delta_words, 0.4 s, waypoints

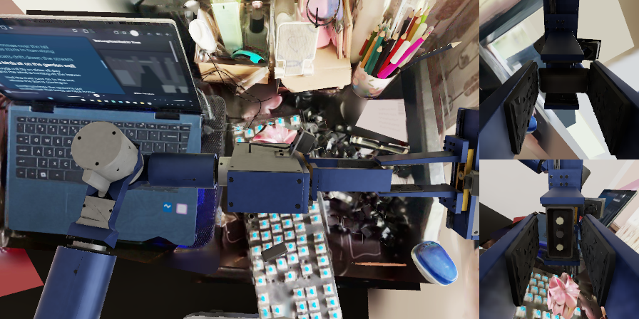R 167 407 106, -100 3 -2, -3 -52 85, 29. L 150 406 107, 100 0 -3, -2 -85 -52, 35. Camera 592, -3 95 30, 100 3 0

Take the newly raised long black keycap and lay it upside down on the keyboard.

R right 17 down 6 away 6 tipnear 3 cw 3 tipright 7 open 1 L left 9 down 11 near 4 tipaway 3 cw 2 tipleft 7 close 13
